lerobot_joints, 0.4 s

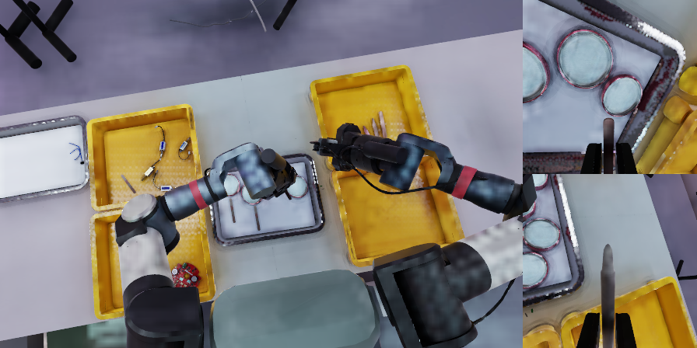R joints -29 -82 33 -125 -50 33 -108, 373 -205 204, 51 42 -75, 86 -27 43, 10. L joints -67 28 -59 -95 53 75 -4, 303 -58 112, 2 -32 -95, 33 -89 31, 7. Camera 69 33 1168, 25 -4 -97, -17 -99 -1
{"right_j1.pos": -28.8, "right_j2.pos": -82.0, "right_j3.pos": 33.0, "right_j4.pos": -125.2, "right_j5.pos": -49.9, "right_j6.pos": 32.8, "right_j7.pos": -108.4, "right_grip.pos": 21, "left_j1.pos": -67.0, "left_j2.pos": 28.2, "left_j3.pos": -59.1, "left_j4.pos": -95.5, "left_j5.pos": 53.3, "left_j6.pos": 74.6, "left_j7.pos": -4.4, "left_grip.pos": 16}

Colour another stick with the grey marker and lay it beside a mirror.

{"right_j1.pos": -28.8, "right_j2.pos": -82.0, "right_j3.pos": 33.0, "right_j4.pos": -125.2, "right_j5.pos": -49.9, "right_j6.pos": 32.8, "right_j7.pos": -108.4, "right_grip.pos": 0, "left_j1.pos": -72.6, "left_j2.pos": 20.0, "left_j3.pos": -68.8, "left_j4.pos": -83.8, "left_j5.pos": 51.6, "left_j6.pos": 79.9, "left_j7.pos": 4.9, "left_grip.pos": 0}
